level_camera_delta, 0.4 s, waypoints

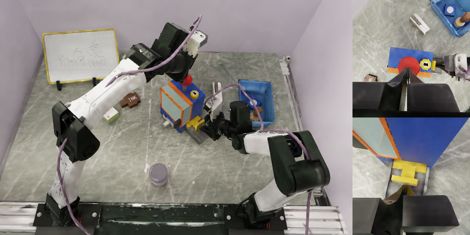R 134 890 497, -68 49 55, 64 2 77, 0. L 56 678 579, 52 65 56, 73 0 -68, 0. Camera 938, 3 86 52, 100 -4 0

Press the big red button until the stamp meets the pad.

R484485521507500502500
